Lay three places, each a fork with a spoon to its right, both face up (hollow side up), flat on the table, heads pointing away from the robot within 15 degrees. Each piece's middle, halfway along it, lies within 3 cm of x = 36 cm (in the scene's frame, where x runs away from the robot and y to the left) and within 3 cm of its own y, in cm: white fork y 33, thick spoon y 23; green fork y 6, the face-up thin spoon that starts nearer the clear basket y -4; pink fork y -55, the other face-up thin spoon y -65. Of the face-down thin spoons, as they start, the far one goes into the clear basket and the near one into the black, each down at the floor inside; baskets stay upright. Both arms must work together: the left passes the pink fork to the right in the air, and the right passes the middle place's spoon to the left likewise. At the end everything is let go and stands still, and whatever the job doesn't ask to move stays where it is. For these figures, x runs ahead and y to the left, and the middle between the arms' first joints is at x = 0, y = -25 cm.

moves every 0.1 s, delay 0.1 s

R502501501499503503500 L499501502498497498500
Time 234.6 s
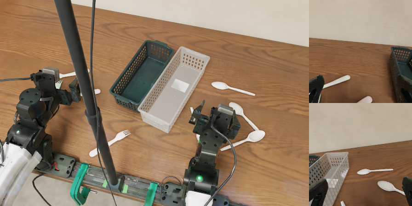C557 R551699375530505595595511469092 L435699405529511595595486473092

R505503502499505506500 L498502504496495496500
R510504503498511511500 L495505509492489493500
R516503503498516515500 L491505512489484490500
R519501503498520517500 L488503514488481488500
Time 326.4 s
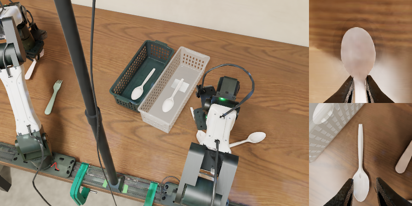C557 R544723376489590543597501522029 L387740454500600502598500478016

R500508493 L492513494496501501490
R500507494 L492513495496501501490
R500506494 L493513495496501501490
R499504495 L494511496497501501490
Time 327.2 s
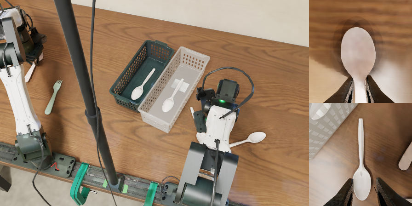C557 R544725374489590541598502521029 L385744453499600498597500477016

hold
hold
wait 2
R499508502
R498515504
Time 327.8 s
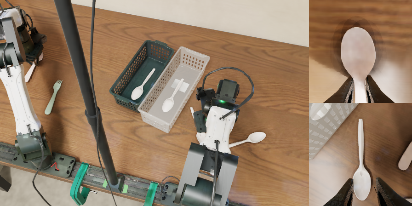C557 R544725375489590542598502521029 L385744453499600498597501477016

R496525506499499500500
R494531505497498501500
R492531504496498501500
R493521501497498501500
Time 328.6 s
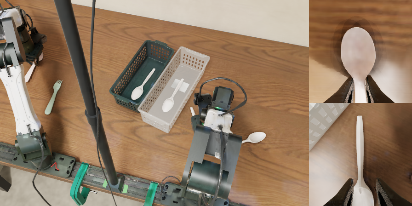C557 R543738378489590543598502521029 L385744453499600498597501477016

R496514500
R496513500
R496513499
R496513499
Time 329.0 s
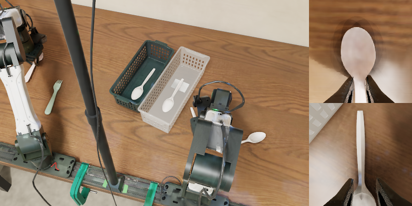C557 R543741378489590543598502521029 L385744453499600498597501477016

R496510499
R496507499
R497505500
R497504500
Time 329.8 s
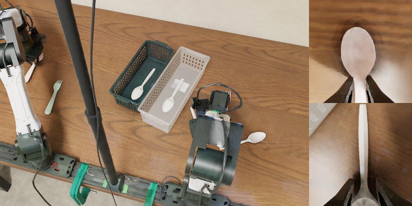C557 R542743378489590541598502521029 L385744453499600498597501477016

hold
hold
hold
R500500500500499500471 L500500500500500500514
R500500500500499500471 L500500500500500500514
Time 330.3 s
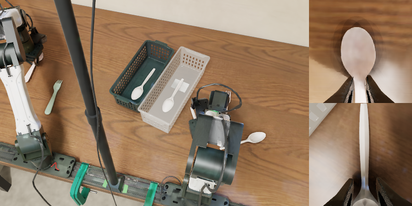C557 R542743378488590541598503522011 L385744453499600498597501477018

R500500500500500500490 L500500500500499500512
R500500500500500500490
R500500500500500500490
hold
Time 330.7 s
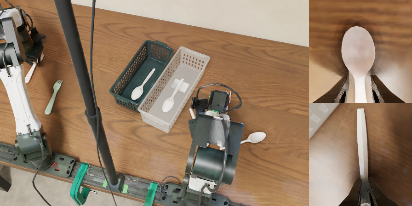C557 R542743378488590541598503522011 L385743453499600498597501477029

R502494499 L500489500
R503488498 L500477500
R506476498 L509463498502504498500
R509463502 L517454496504507496500
R512454508505499498491 L529452494507513492500
R512448514508499498491 L539453495510518488500
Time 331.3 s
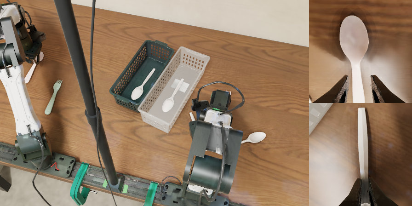C557 R542738373487593535598506521010 L387735451501600498597498476029

R509461514508498498491 L534468494507516489500
R507461512508498498491 L541478489505519488500
R505459508506499499491 L546482485505521486500
R506462511507499499491 L539484487504518488500
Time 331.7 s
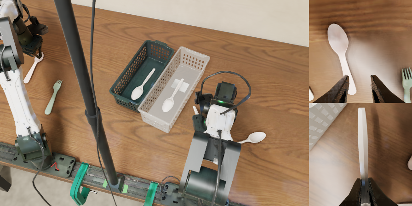C557 R544730373488593535598504521010 L393728449509600503593492464029

R505462514508497499491 L542479489506519487500
R501463511505494500491 L546478486507520486500
R501468511506495500491 L541482487505517488500
R498469515507492499491 L544480487506519487505
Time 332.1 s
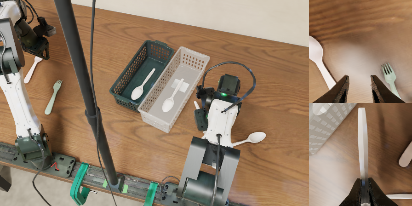C557 R544722374488593536597504524010 L403725446520598504586485450029

R493472513505489499491 L547480485507521486505
R494475513505490499491 L540483485505517488500
R490478515505488500491 L543480485506519487500
R485481515504487500491 L546479483507520485500
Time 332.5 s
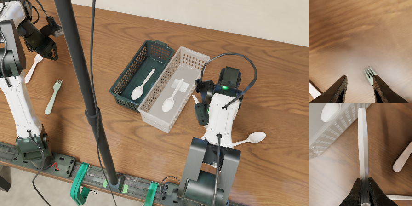C557 R543717376486592536595502530010 L412721443530595505576480438034

R487482514504489500491 L539482485506517488500
R486483514504489500491 L542480484506518486505
R484484515503487500491 L546479482506520485505
R487485514503489500491 L540482483505517487500
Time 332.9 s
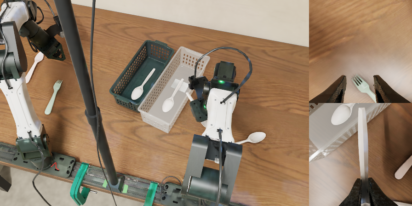C557 R539715379483592534591501542010 L422718439541591503562475426038

R487485515504489500491 L543480483507518486500
R484486515504488500491 L545479481507519485500
R487486513503490501491 L538481483506517487500
R486486514503489501491 L541480482506518486506
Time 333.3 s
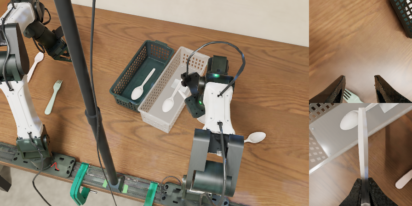C557 R535715381481593532587501550010 L431715437549587501549474417038

R484485516503487501491 L544479480507519484506
R485486514504489501491 L538481482506516487500
R485486514504488501491 L540479480506518485500
R483484515503487501491 L543477479507519484500
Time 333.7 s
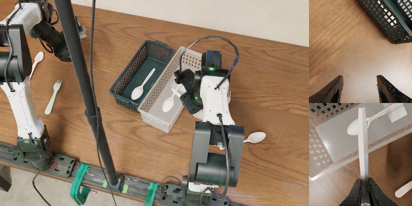C557 R531714384478593529581501559010 L441712433558582496533473409044

R486485513503489501491 L537480482506516486500
R485484514504489501491 L540479481506517485506
R483483514503487501491 L542477478506519484506
R485484513503489501491 L536479481506516486500
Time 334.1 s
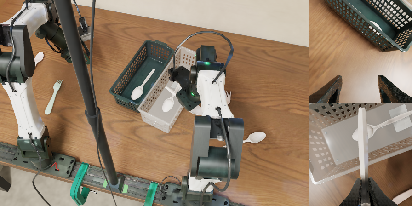C557 R528713386476593527575501566010 L449709430564576491518474405048

R485484513503489501491 L538478482507517485500
R483482514503487501491 L541476482508518484500
R486483513504489501491 L535478485506515486500
R486482513504489501491 L538477485507516485500
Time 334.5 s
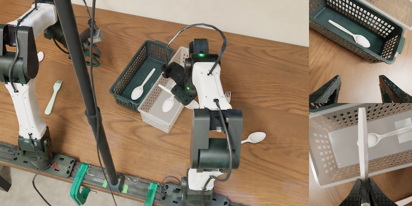C557 R523710389474594523566500575010 L460706424570569482497478403049

R485479512503487501491 L540477484507518483500
R487481512503489502491 L534481486505515486500
R486481513504488502491 L537483485505516484500
R484480512503487502491 L540485484504518484500
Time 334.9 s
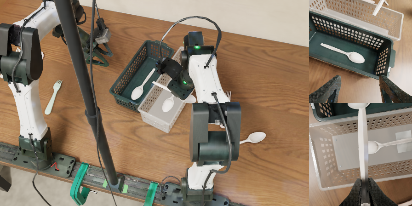C557 R521708391473594521560500580010 L467701422573564477484484403049

R486481511503489502491 L534487485503515486500
R490485509503493502491 L535487485504515485500
R495488506503496502491 L534487485504514485500
R495489505503497502491 L533487485503514486500
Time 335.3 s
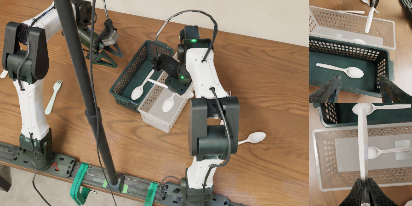C557 R518706393471594518553500585010 L477699418576557468467492406049

R496489504503497502491 L531491484501512488500
R496489504503497502491 L526494487501509490500
R496491503502498502491 L523496488500507491500
R497495502 L521496489500506492500
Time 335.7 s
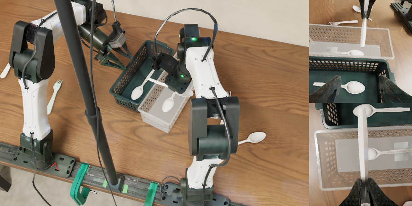C557 R518704393470594519552499585010 L483698415576554462458495409049

R498497501 L519497490500505493500
L517498490499504493500
L516499490498504494500
L515499488497504495500
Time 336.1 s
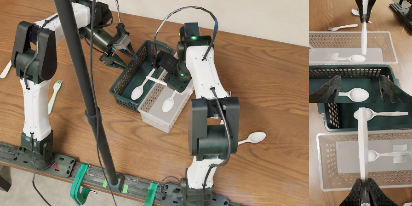C557 R517703394469593520551499586010 L487698414576552462455500411049

L515500488496504495500
L512501489496503496500
L509501491496502496500
L507500492496502497500
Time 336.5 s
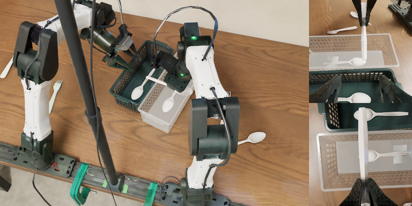C557 R517703394469593520551499586010 L489698413576551461453502412049

L507500491495502497500
L507500491495502497500
L507500491495502497500
L505500492496501497500
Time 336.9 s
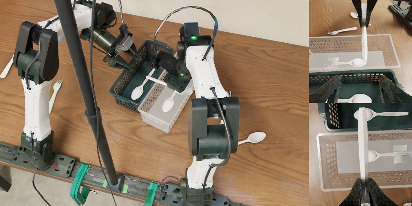C557 R517703394469593520551499586010 L490698413577550459452502412049

L503500495497501498500
L501500497
hold
hold
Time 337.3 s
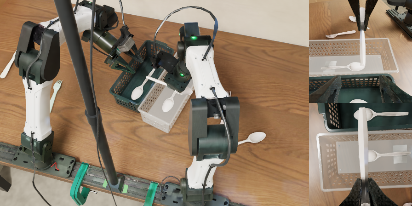C557 R517703394469593520551499586010 L491698412577547458452500412049

hold
hold
hold
hold
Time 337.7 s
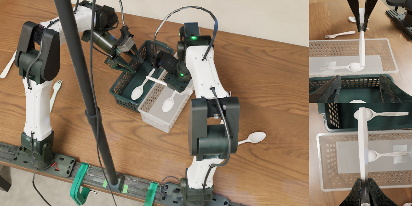C557 R517703394469593520551499586010 L491698411577547457452500412049

L507504495
L515507489
L512506488
L511501487497498502500
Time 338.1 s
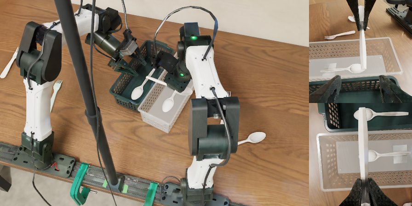C557 R517703394469593520551499586010 L494701410577547456450502414049

L511498491499497501500
L511496490499497501500
L510493489499497501500
L507491492500497501500
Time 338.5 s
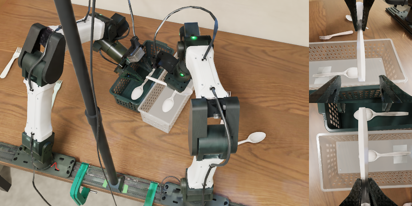C557 R517703394469593520551499586010 L499705407576547456450500414049

L505491494
L504492495
L504493495
L505493495
